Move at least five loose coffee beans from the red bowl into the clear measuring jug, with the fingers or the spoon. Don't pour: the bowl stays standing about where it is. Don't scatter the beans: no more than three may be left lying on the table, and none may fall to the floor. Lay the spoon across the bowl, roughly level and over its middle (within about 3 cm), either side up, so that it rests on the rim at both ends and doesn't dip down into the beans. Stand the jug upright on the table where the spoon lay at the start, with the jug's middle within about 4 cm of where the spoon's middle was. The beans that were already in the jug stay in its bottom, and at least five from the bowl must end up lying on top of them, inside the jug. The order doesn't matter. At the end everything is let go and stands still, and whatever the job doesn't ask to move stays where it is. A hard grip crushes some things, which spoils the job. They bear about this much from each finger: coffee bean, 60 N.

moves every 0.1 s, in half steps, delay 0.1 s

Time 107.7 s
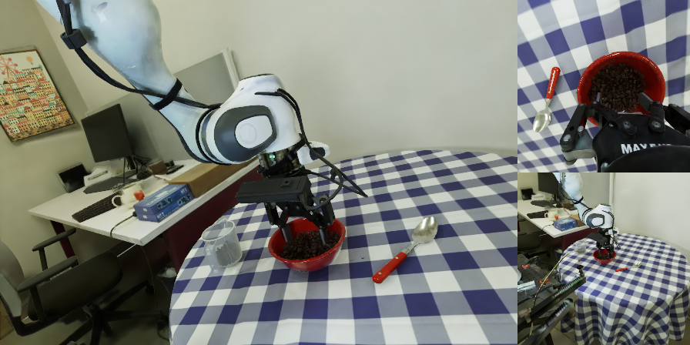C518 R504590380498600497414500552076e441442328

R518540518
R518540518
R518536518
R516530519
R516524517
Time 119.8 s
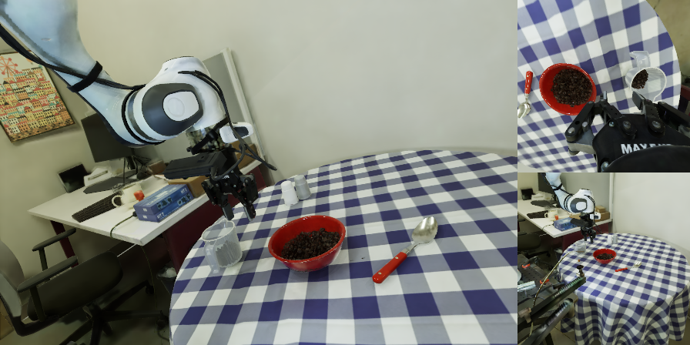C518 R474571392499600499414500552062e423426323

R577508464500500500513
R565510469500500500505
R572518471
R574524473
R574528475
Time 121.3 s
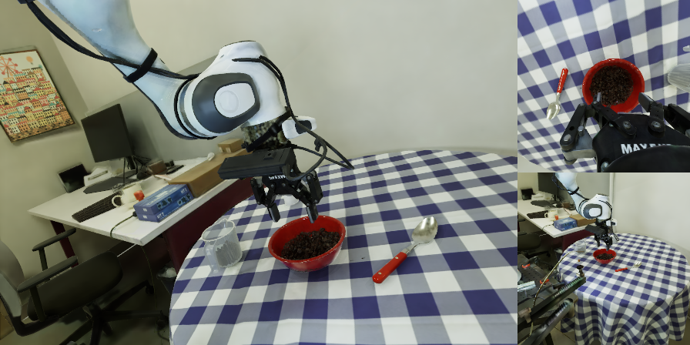C518 R502575378499600499414499552075e436431321

R516514498
R510512501
R506512503
R505510506
R502508504
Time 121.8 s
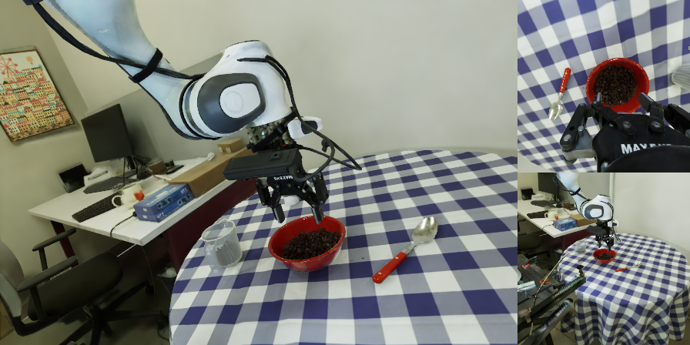C518 R503576378499600499414500552075e437432322

R502506504
R502504502
hold
hold
hold
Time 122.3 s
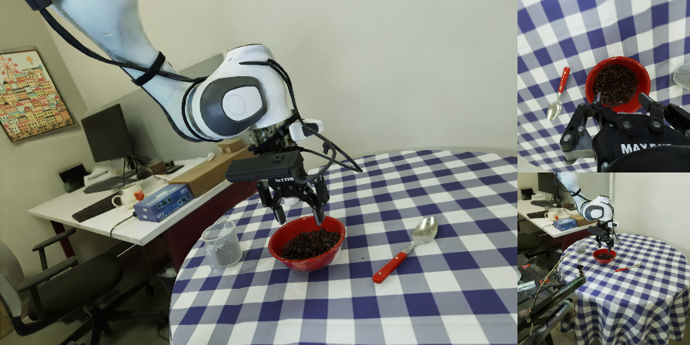C518 R504577378499600499414500552075e438434323

hold
R500518500
R500536498
R502558500
R504568502
R508568503
R509558505
R509546505
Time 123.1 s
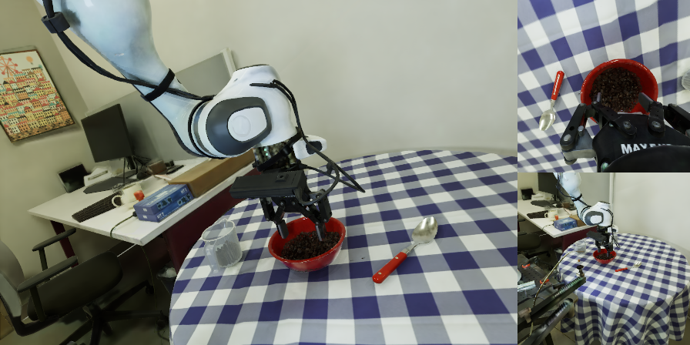C518 R503587377498600498415499552075e440439326

R509536507
R509528507
R509524507
R509522505
R507522505
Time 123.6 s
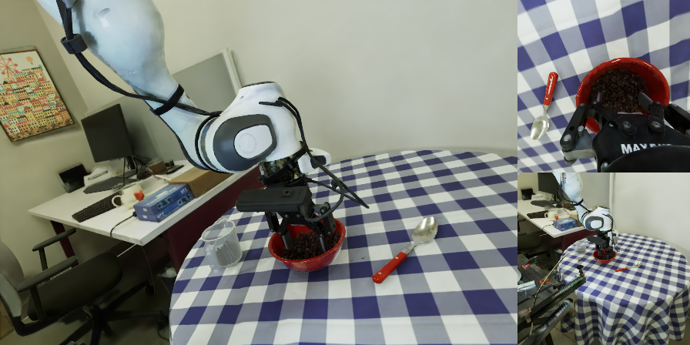C518 R503593378498600498415499552075e442443328

R506522503
R506518503
R506512503
R507506505
R507502505
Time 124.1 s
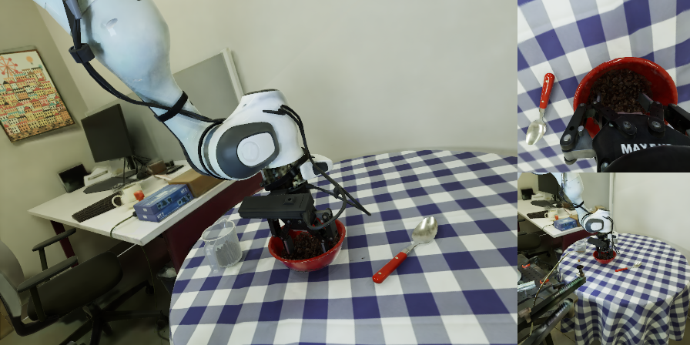C518 R503595378498600498415499552075e443445329

R506502503
R504502502
R502504500
hold
hold
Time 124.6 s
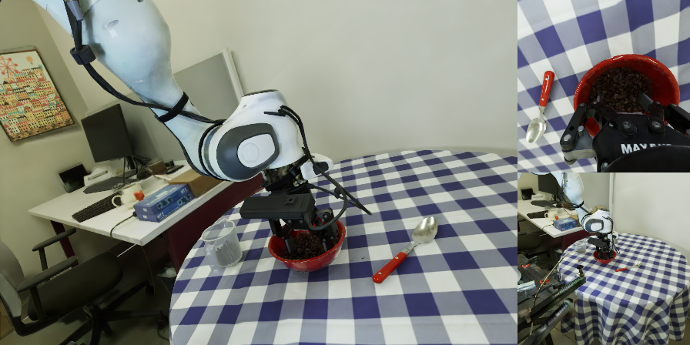C518 R504596378499600499414500552075e443445329

hold
R500494498500500500492
R500488498500500500492
R498488498500500500482
R496490496500500500488
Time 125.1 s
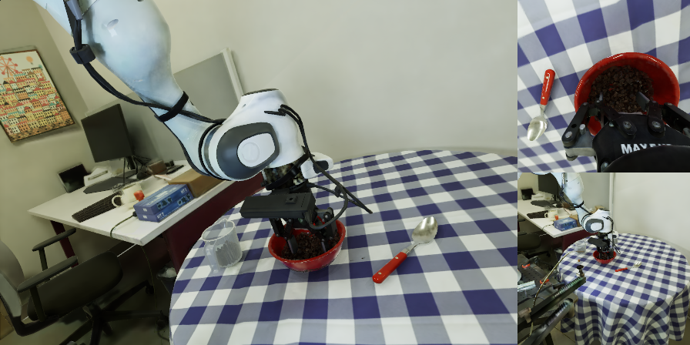C518 R504595379500600499414500552065e443445328

R495488494498500500478
R493492493498500500487
R493492493498500500475
R493492491498500502484
R491494491498500502474
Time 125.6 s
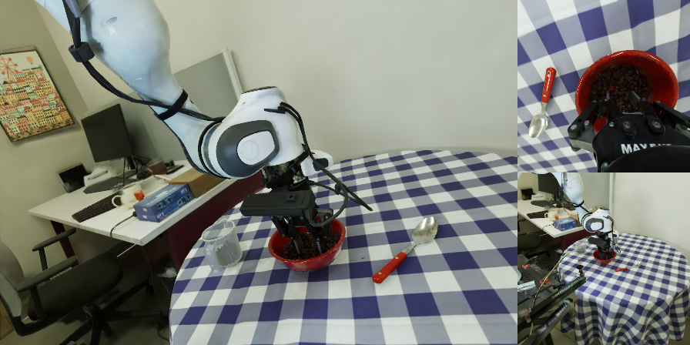C518 R505594379500600500414500552036e443445328

R491494491498500502481
R491496489498500502490
R489498489
R489498489
R489498489
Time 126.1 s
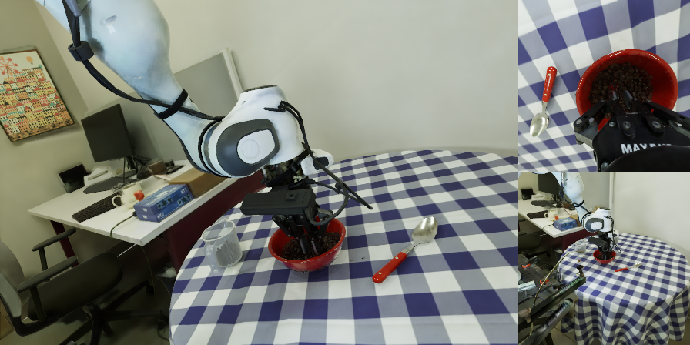C518 R505594379500600500414500551018e443444328

R489498489
R491498491
R491498491
R493498495
R496498496498500500482
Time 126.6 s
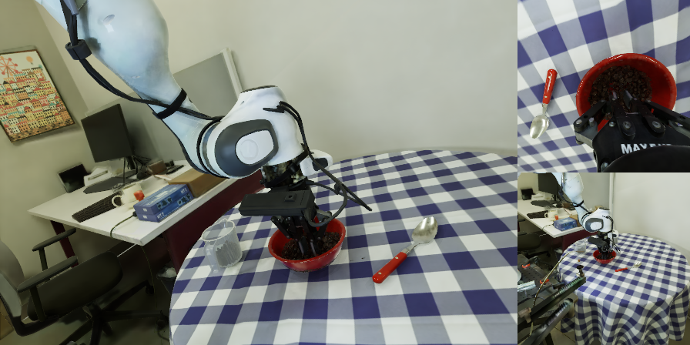C518 R504594378499600500414500552018e443444328

R498498500498500500482
R500498502498500500483
hold
hold
hold
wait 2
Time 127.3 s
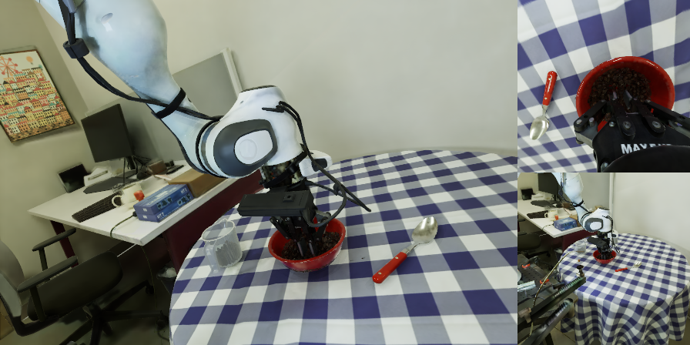C518 R503593378499600499414500552017e443443328

R502498504
R504498504
R504498504
R504498504
R504500504
